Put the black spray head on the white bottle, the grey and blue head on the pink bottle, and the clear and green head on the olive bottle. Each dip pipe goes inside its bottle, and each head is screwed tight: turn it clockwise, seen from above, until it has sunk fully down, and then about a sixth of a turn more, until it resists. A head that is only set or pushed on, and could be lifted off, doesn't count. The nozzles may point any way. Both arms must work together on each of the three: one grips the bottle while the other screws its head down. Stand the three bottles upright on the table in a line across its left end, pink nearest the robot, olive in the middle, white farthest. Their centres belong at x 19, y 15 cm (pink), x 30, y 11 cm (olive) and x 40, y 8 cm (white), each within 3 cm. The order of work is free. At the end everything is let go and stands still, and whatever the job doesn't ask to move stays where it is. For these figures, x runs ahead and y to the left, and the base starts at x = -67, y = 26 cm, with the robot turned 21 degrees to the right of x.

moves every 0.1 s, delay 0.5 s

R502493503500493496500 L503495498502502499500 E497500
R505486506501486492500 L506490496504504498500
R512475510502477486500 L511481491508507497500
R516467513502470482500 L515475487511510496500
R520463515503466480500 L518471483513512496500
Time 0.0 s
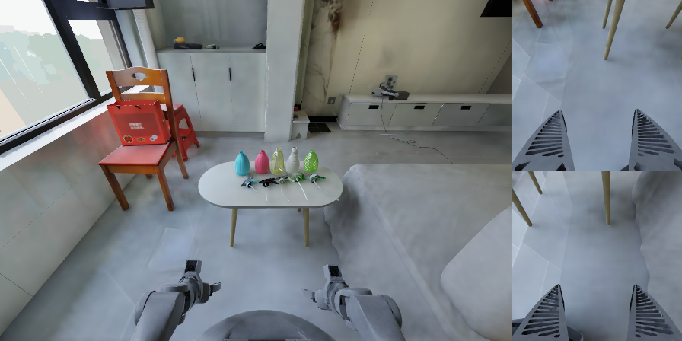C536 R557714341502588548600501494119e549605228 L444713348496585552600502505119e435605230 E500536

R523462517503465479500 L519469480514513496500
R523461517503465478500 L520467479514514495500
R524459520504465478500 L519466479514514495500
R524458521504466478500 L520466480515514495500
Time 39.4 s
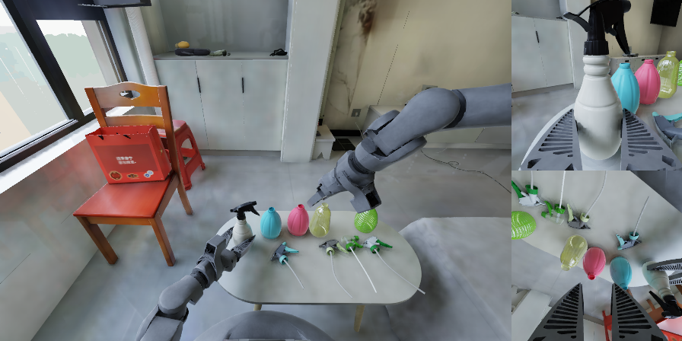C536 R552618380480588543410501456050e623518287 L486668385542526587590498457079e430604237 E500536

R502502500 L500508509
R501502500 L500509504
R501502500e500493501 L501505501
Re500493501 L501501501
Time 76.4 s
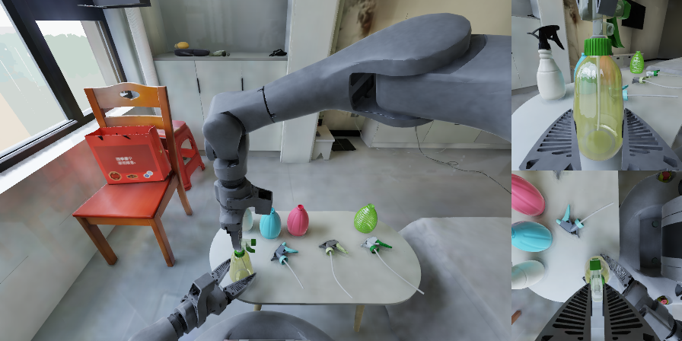C536 R483634348500600497491497400019e550520321 L488673351560525576579498439084e421598221 E500536

R501500498500503500479
R502500499499503500479
hold
hold
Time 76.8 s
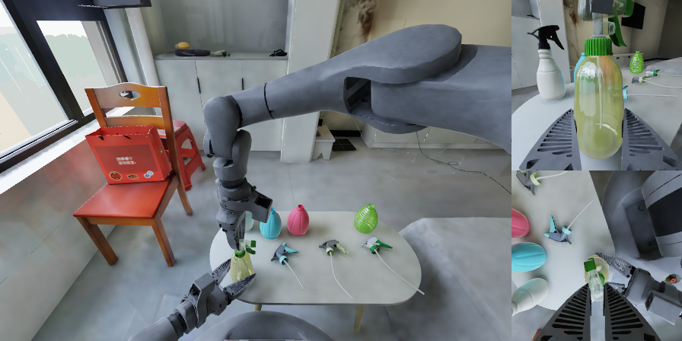C536 R482639347499600498463497407022e548527319 L487678349560526576579498438083e420602219 E500536

hold
hold
R500501500500500500531
R500501500500500500531
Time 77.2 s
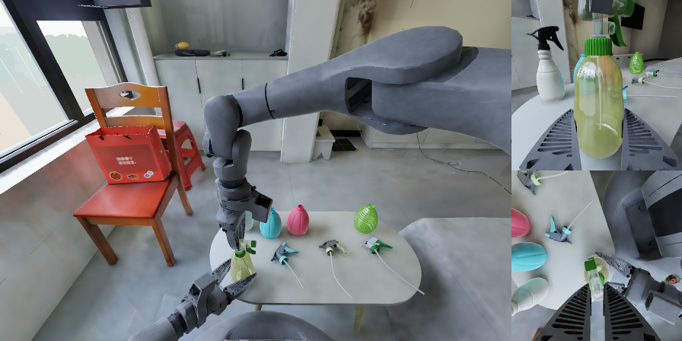C536 R482638346499600498463498407021e549527319 L487677349560525576579498438082e420602219 E500536

R500501500500500500527
R500501500500500500506
R500500500
hold
hold
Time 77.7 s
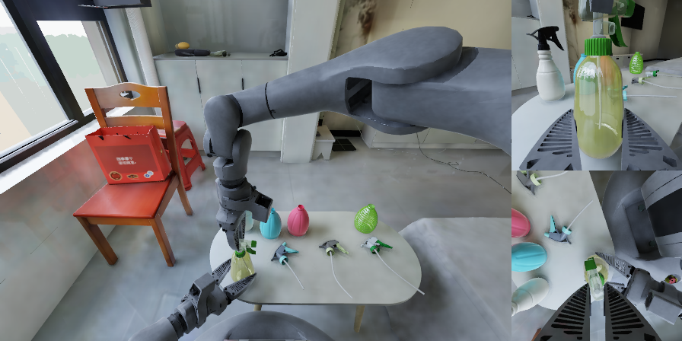C536 R482638346499600498462497407034e549527319 L487677349560525576579498438082e420602219 E500536

hold
R500487501
R500473501
R507457505501502501500
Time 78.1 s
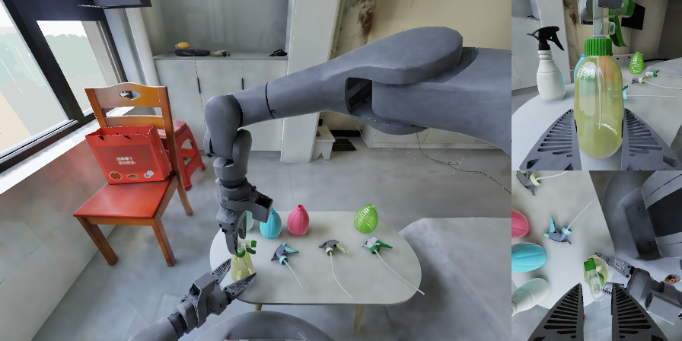C536 R482638346499600498462497407051e549527319 L487677349560525576579498438082e420602219 E500536

R513448509502505502500e518447496
R534462527508513506500e551447495
R548478543513519510500
R559492547513523512500 L500493507500499500490
R559498544512523513500 L500485514500498500490
R559506541511523513500 L500487534500494500490
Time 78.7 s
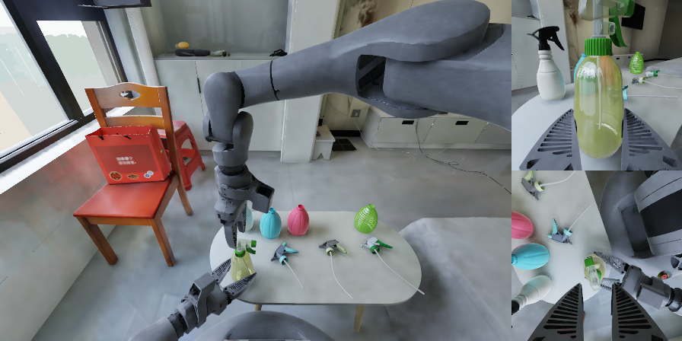C536 R485623347498600497460496408051e555516321 L488673351560525576579498438082e421598221 E500536

R558511542512523513500 L500494552500491500490
R557519541511523512500 L503495560501491499490
R556525538510522512500 L502496560501491499490
R553527534510521511500e545546462 L502500544501494500490
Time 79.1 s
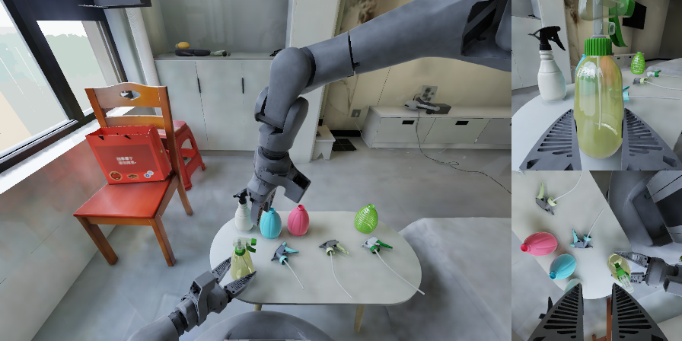C536 R504615362487598514439503421051e581504316 L488672353559526576579498439082e421598222 E500536

R550528531509520511500e536545463 L502502530501496500490
R538525520506515508500 L501507515
R528519513504510505500 L501507506
R513510506502504503500 L501504502
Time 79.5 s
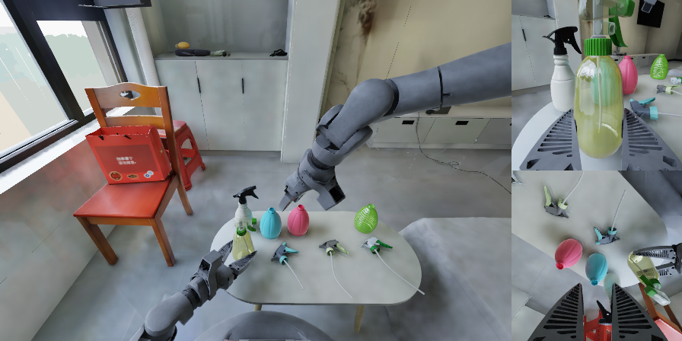C536 R528619379478591536417502444051e608513304 L488670371550526583586498449082e426602229 E500536

R505506501
R502503501
R502502501
R502502501
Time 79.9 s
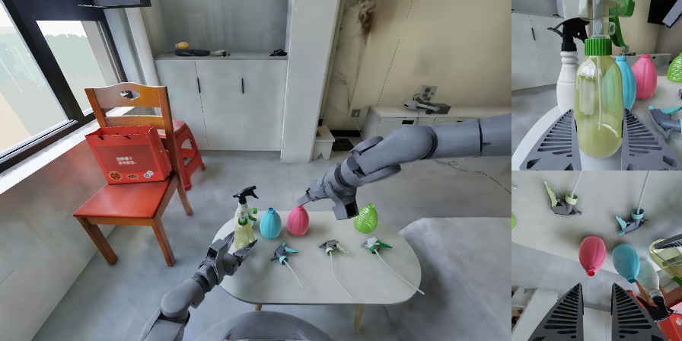C536 R546627389478583551406496465051e620526292 L488673381545526585589498454082e430604237 E500536

R501502501
R501502501
hold
hold
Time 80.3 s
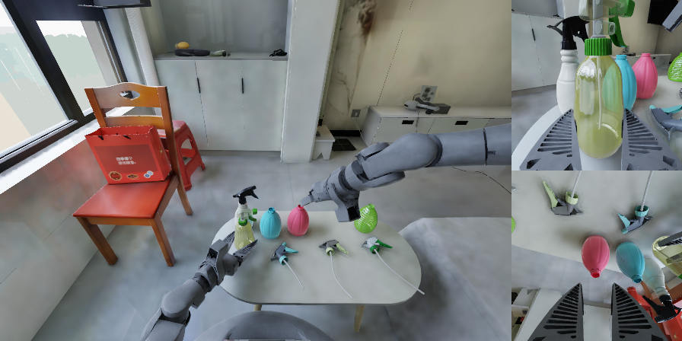C536 R548629390477582552406495467051e622528290 L488673382545526585589498454082e430604238 E500536

hold
hold
R498512507 L500501500500500500526
R495524514500501499500 L500501500500500500526
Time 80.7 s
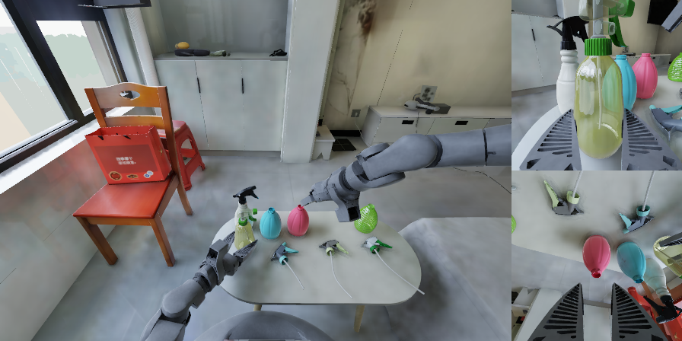C536 R548629390477582553406495467051e622528290 L488673382545526585589498454082e430604238 E500536

R492532518 L500501500500500500524
R490533519 L500500500500500500506
R491529516 L493498489
R492523513 L487497477
R494512507 L479498464500501500500
R496504503 L477497457
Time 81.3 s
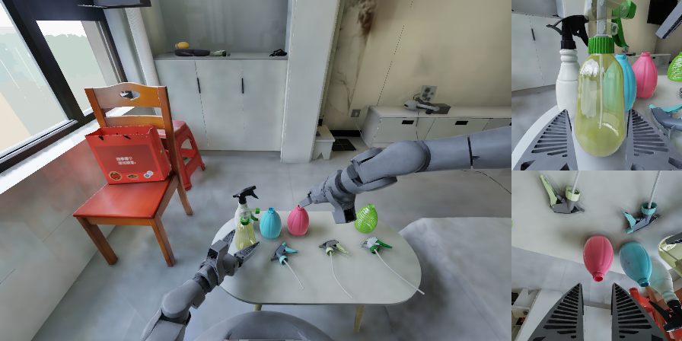C536 R548635394478582553405496468051e619530293 L489673381545526585588498453104e430604238 E500536

R497499502 L480498462
R498498502 L486499469
R498498502 L492500483
R498498502 L497500493
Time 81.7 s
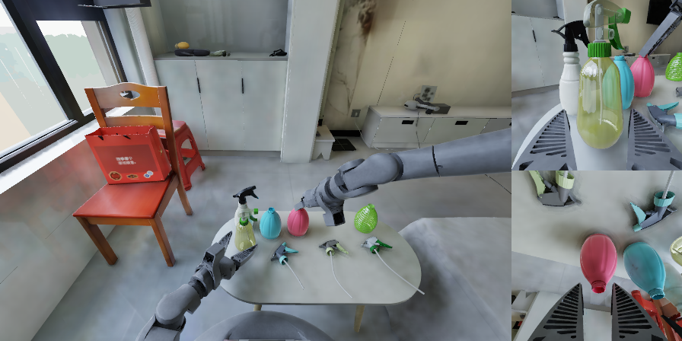C536 R545645400479582553405496468051e614535299 L485672376546525585588498453106e428603233 E500536

hold
hold
hold
hold
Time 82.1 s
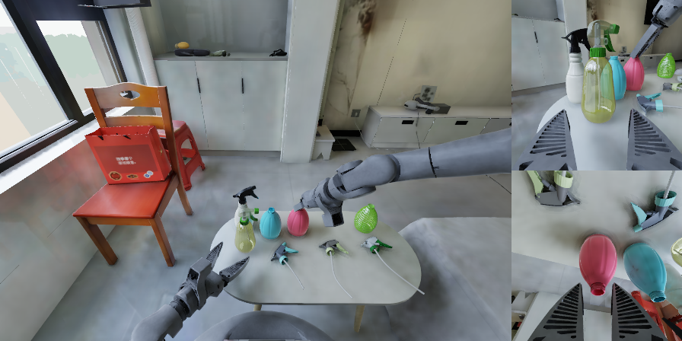C536 R545646400479582553405496468051e613536300 L478671364546525585588499453106e424600222 E500536

hold
hold
hold
R500500500500500500460 L498498490500502500513
R500500500500500500460 L497496480500504500513
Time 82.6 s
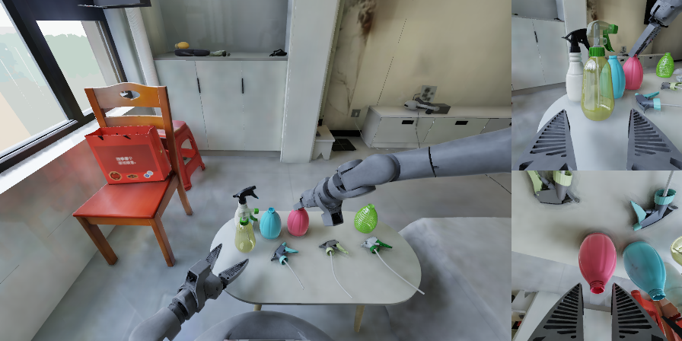C536 R545646400478582553405496468051e613536300 L478671363546525585588498452106e424599221 E500536

R500501500500500500467 L496495463500506500508
R500501500500500500477 L495493450499508500500
R500489500500500500477 L494494447499508500500
R500477500500500500477 L495494450499508500500
R501463494500499500490 L497497462499506500500
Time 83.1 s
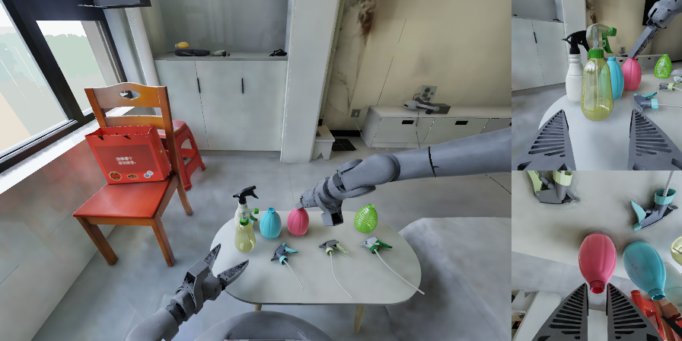C536 R545646401478582553405496468033e613536300 L478670362547525585588498452111e423599220 E500536

R501456488 L498498473500504500500
R500465468499496500490 L499500487
R499477450500494500490 L499501495
R486490443500490499490 L499503499
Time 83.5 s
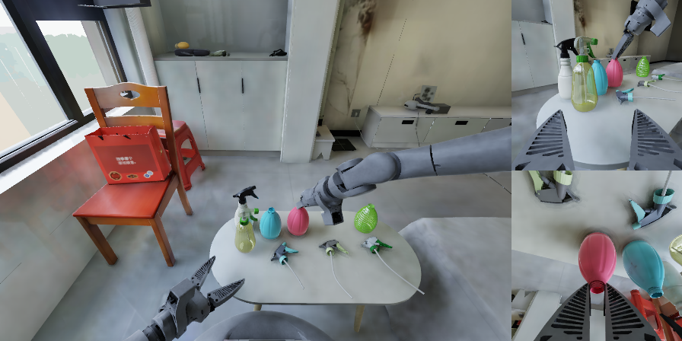C536 R544643401478582553406496467024e614534299 L475666344556525579582498442118e417592210 E500536

R470494447500488500490 L499502499
R457499456499486500490e500507500 L499502499
R449502462499486500490e492508512 L499502500
R445507463499485499490 L500502500
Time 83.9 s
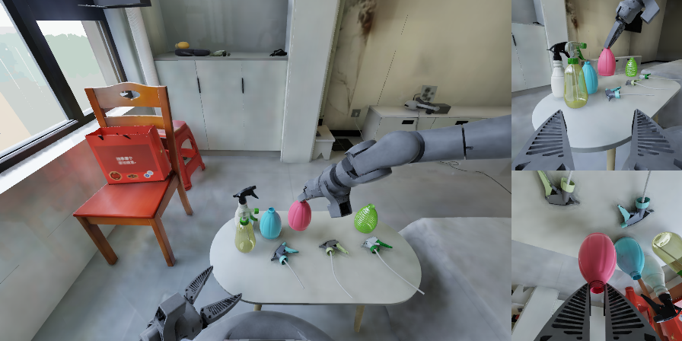C536 R543629392476582552407496463024e619528294 L475665335560524576579498438118e414588206 E500536

R443507463499484499490
R441503467500484500490
R441503467500485500490
R442507467500485500490
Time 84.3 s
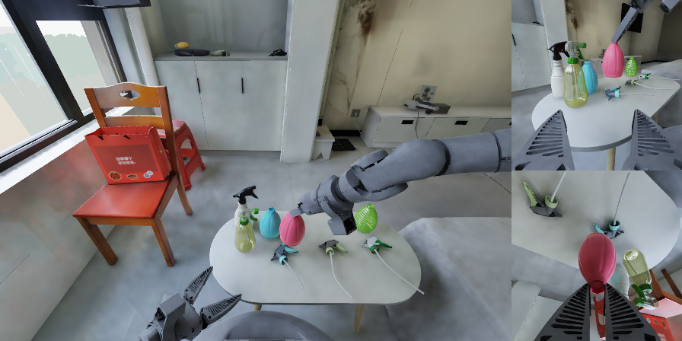C536 R532626375468582548413496450024e623528288 L475665335560524576579498438118e414588206 E500536

R443510466499485500490e468514527
R460524476499489499490e475523518
R479541482499494499490
R492542489
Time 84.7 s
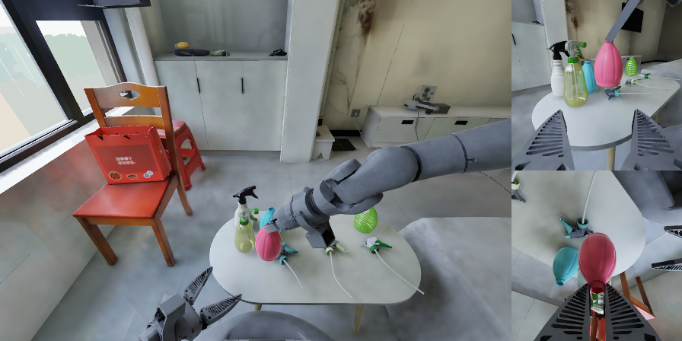C536 R506627361459582539427496431024e615529299 L475665335560524576579498438118e414588206 E500536

R498536493
R500525496
R501518497
R501510498
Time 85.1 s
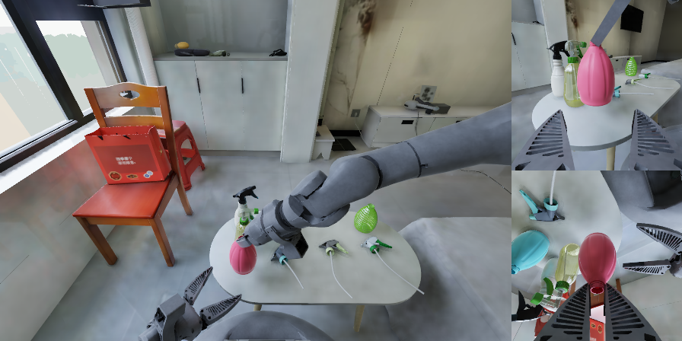C536 R487632351452582532440497420024e605534307 L474665335560524576579498438118e414588206 E500536

R501506498
R501503498
R501503499
R501503499
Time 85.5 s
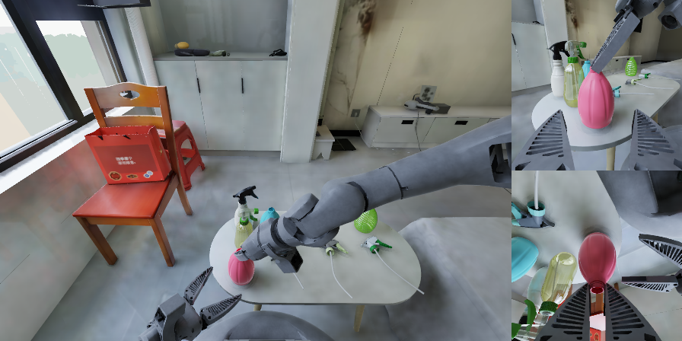C536 R485644350452582532441496419024e602541308 L475665335560524576579498438118e414588206 E500536

R501503499
R501502499
hold
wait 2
R500500500500500500530
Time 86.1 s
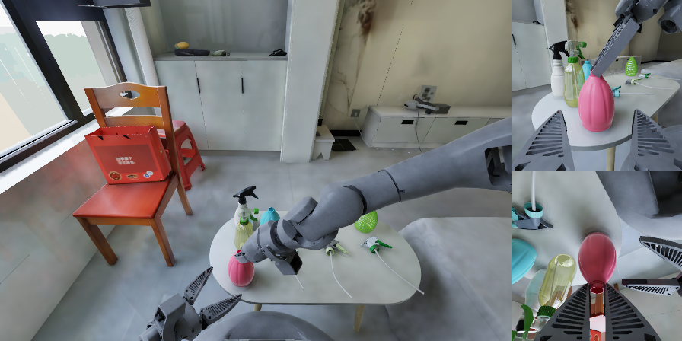C536 R485645349452582531441496419024e602542308 L475665335560524576579498438118e414588206 E500536

R500500500500500500530
R500500500500500500526
R500500500500500500505
hold
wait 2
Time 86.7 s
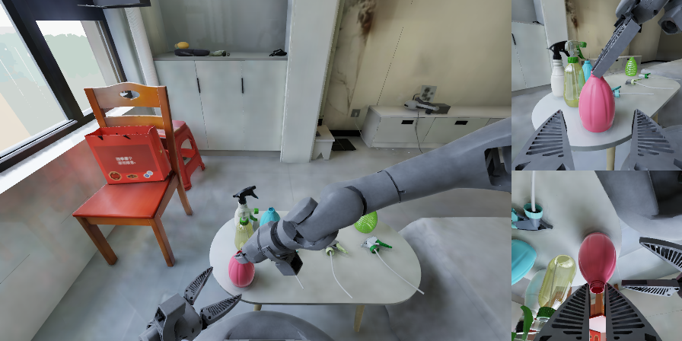C536 R485645349452582531441496419037e602542308 L475665335560524576579498438118e414588206 E500536

R506491496
R511482493
R523479498495503494500 L506504509
R533481503489507489500 L513507518
R538489520484511483500 L517508526
R543502529480514479500 L519508529500500501500
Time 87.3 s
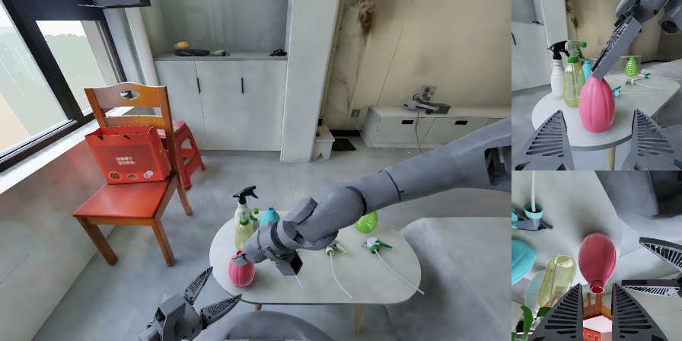C536 R485645349452582531441496419051e602541308 L475665335560524576579498438118e414588206 E500536

R544514531480514479500 L517507527
R544524525481513480500 L514505523
R541530517483510483500 L512504519
R534531510486508486500 L512504517
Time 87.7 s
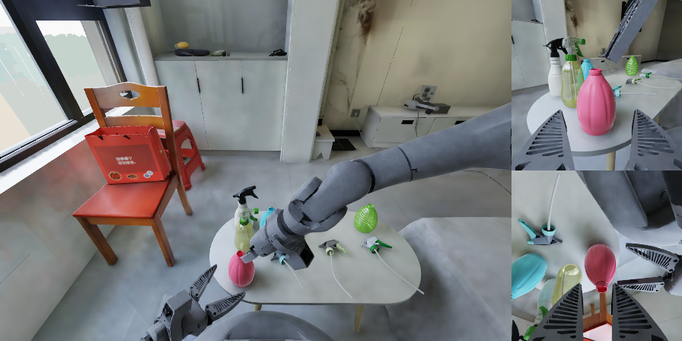C536 R496640347463590523434493425051e601534309 L478667339560525576579498438118e415591209 E500536

R524524503489506491500 L507502511
R514518499492505494500 L502500505
R507510499496502497500
R501504497
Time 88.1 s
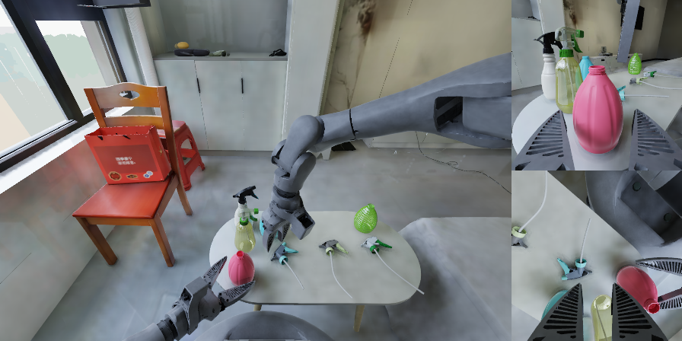C536 R515648359492600502419495442051e583529319 L485671348560526576579498438118e418595216 E500536

R499500497
R499500498
R499500498
R499500498
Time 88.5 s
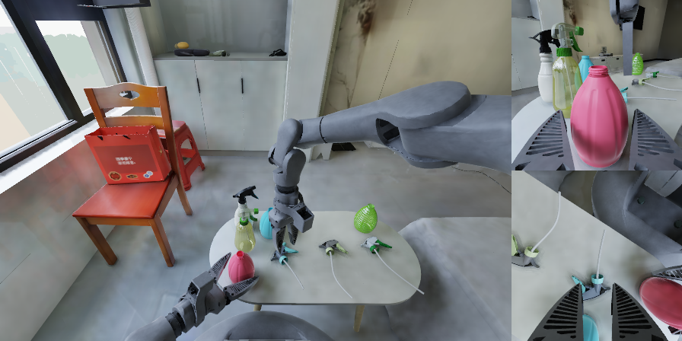C536 R525657362504599489414497449051e568538321 L488671351560525576579498438118e420597220 E500536

hold
hold
hold
hold
hold
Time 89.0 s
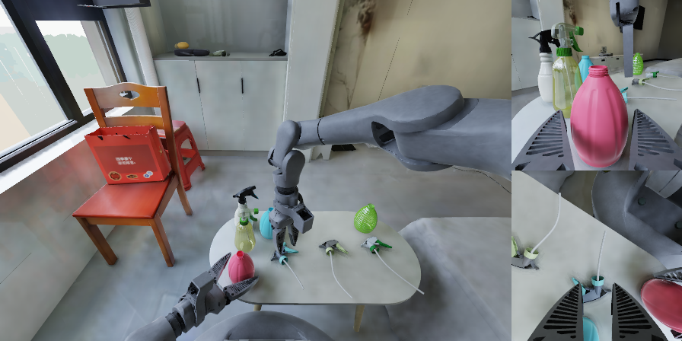C536 R525657361504599488414497449051e567539321 L488671351560525576579498438118e420597220 E500536

hold
R499510501500500500494 L500501500500500500460
R497521503500501500494 L500501500500500500460
R496532501 L500501500500500500460
R495538500 L500501499500500500460
R497535498e477524492 L500500499500500500460
R499529495499501499500 L500500500500500500460
R499523499
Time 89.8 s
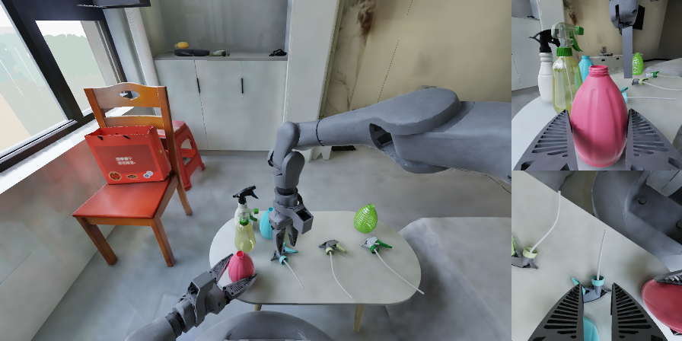C536 R525659362504599488414497449048e565541320 L488671351560525576579498438097e420597220 E500536

R500521498
R501513498
R500505500
R501501501
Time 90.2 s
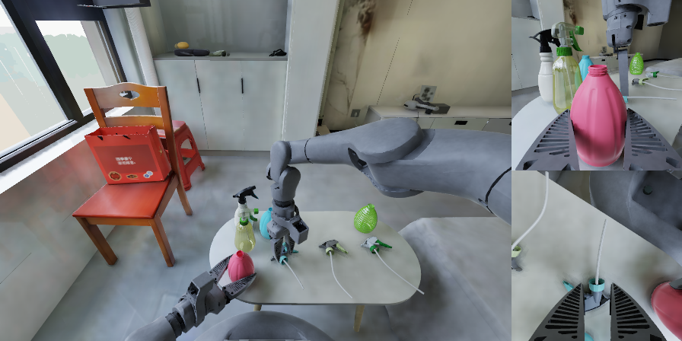C536 R524672362504599487413497450046e558550318 L488671351560525576579498438093e420597220 E500536

R502501501
R501501502
R499500502
hold
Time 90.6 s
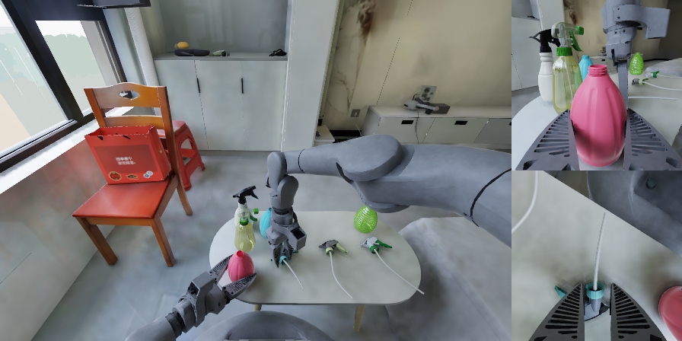C536 R523678361504599487413497451046e554555316 L488671351560525576579498438093e420597220 E500536

hold
hold
hold
R500500500500500500460
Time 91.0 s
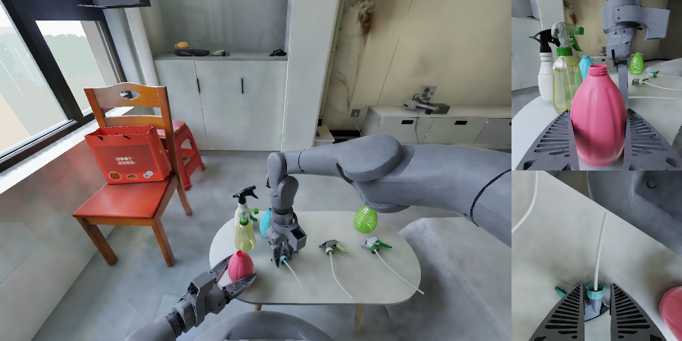C536 R524678362504599487413497451046e555555316 L488671351560525576579498438093e420597220 E500536

R500500500500500500460
R500500500500500500470
R500500500500500500471
R500501500500500500471
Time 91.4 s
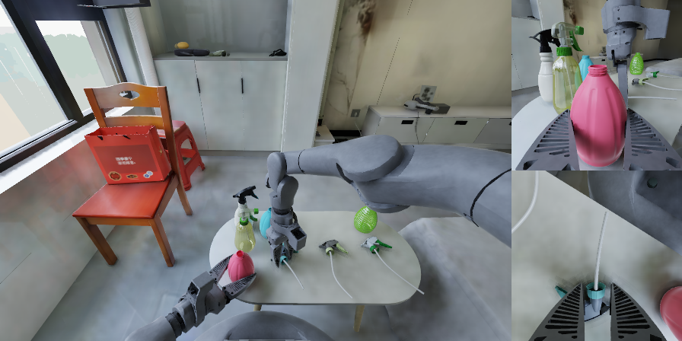C536 R524678362504599487413498450046e555555316 L488671351560525576579498438093e420597220 E500536

hold
hold
R499487501
R498473503
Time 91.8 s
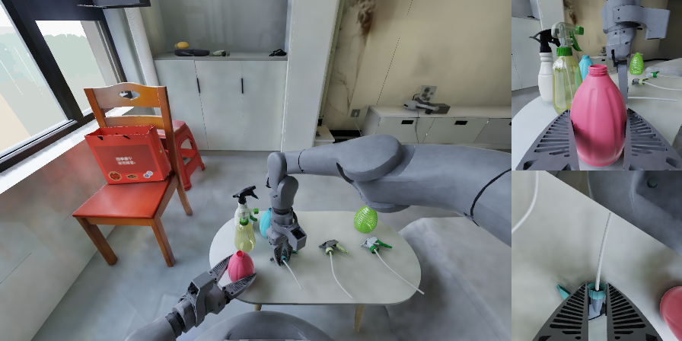C536 R524678362504599488413498450030e555555316 L488671351560525576579498438093e420597220 E500536

R495454506502498503490
R494443507505496505490
R491435510513492512490
R488435510518489517490
R490451506515491514490e567458487
R486445505518489518490e573467474
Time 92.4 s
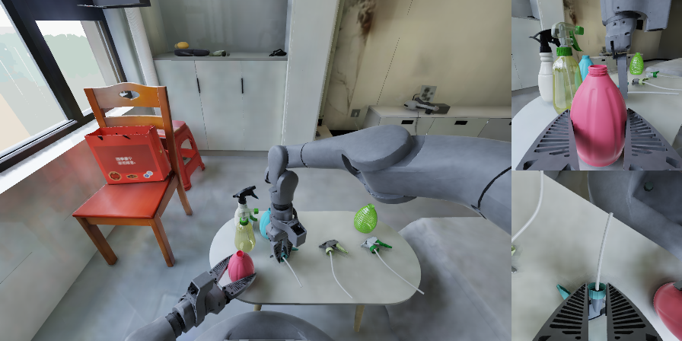C536 R523672362504599488413497450030e559549318 L488671351560525576579498438093e420597220 E500536

R491461505513492513490
R487453503515491517490
R478445502523487524490
R471437496526486530490
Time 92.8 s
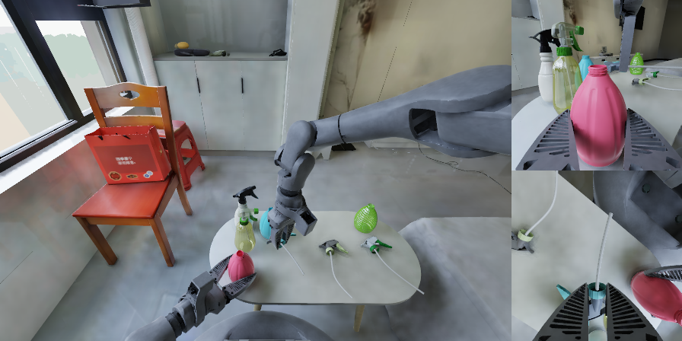C536 R519654363494600499419494442030e579533320 L488671351560525576579498438093e420597220 E500536

R467448489524489533490
R465458485522491534490
R461472477519493536490
R459481474518494537490
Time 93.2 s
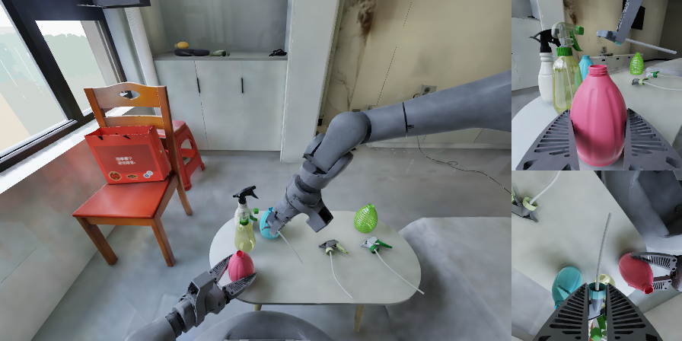C536 R513632364467592521432493427030e605525306 L487671351560525576579498438093e420597220 E500536

R467494475517494536490e491553492
R472501474516493535490e477563509
R481507477513493529490e471563512
R488511479510494523490e469559509
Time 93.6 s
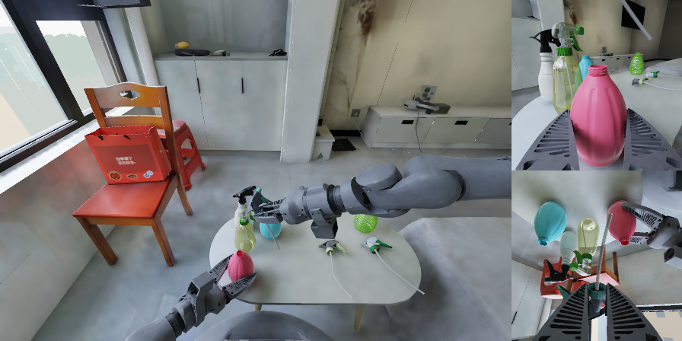C536 R499611361428556540449496414029e626537280 L488671351560525576579498438093e420597220 E500536

R493512484504496511490
R495507491501498503490
R498500497
R499500498
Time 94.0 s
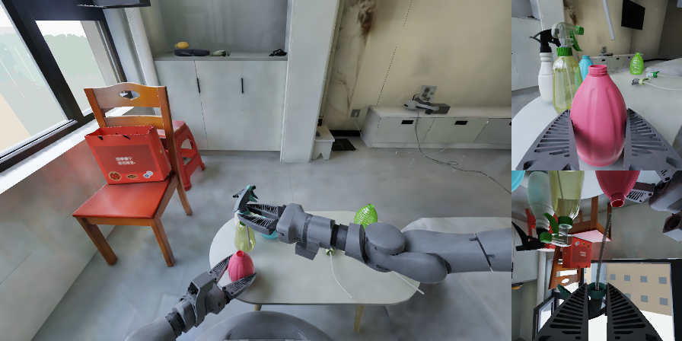C536 R489605356410511543457497410029e624553275 L487671351560525576579498438093e420597220 E500536

R499500498
R498499499
hold
hold
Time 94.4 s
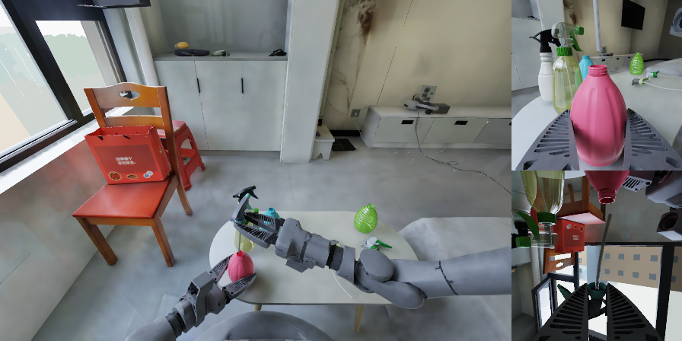C536 R488608352408495539461497408029e617566278 L487671351560525576579498438093e420597220 E500536

hold
hold
R502505502
R505510504499500499490
